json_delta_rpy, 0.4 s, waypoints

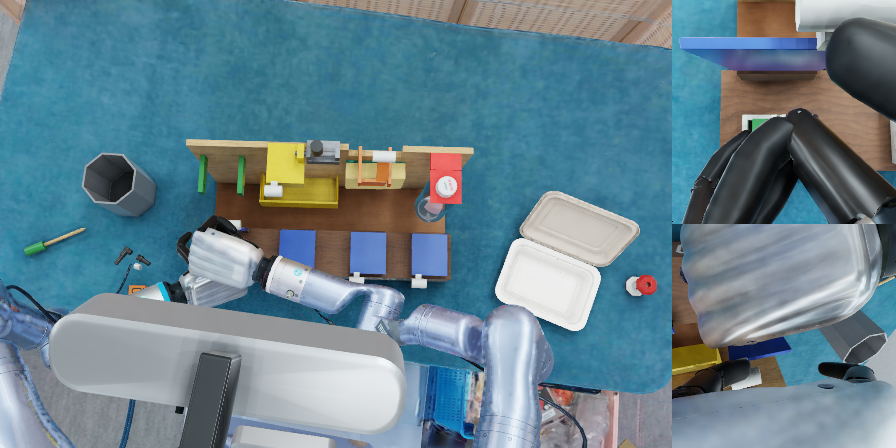R 337 185 185, 32 39 -87, -22 92 33, 59, tips -20 85 127, -34 130 146, -35 76 91, -47 74 74, -60 69 60. L 316 167 80, 45 4 -89, 12 -99 2, 45, tips 10 91 125, 30 123 148, 31 83 91, 43 85 73, 56 79 58. Camera 228 -37 1107, 17 3 -98, 16 -99 0

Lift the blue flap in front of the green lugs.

{"right": {"position": {"x": -0.1, "y": -0.1, "z": 0.0}, "rotation": {"roll": -0.1, "pitch": 0.0, "yaw": 0.0}, "grip": 0.63, "index": {"index_x": 0.0, "index_y": -0.5, "index_z": -0.1}}, "left": {"position": {"x": -1.4, "y": 4.1, "z": 5.7}, "rotation": {"roll": 3.6, "pitch": -2.9, "yaw": 0.4}, "grip": 0.27, "thumb": {"thumb_x": 0.2, "thumb_y": -0.6, "thumb_z": 0.9}, "index": {"index_x": 0.0, "index_y": 0.1, "index_z": 0.0}}}
